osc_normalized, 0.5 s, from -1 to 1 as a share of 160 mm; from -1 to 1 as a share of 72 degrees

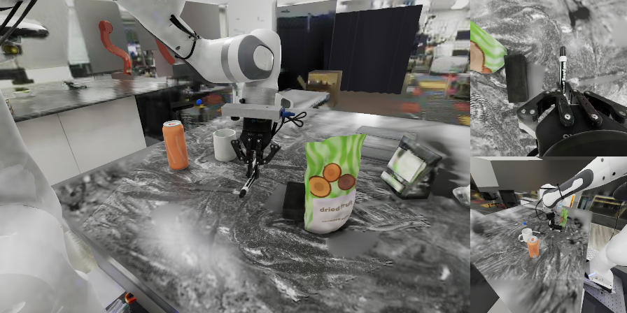R 465 -22 62, -29 -11 -95, -34 94 0, 15. Camera 33 -367 383, 65 62 -44, 67 -74 -5

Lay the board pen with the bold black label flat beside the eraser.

[0.053, -0.123, -0.151, 0.002, -0.003, 0.037, 0.99]
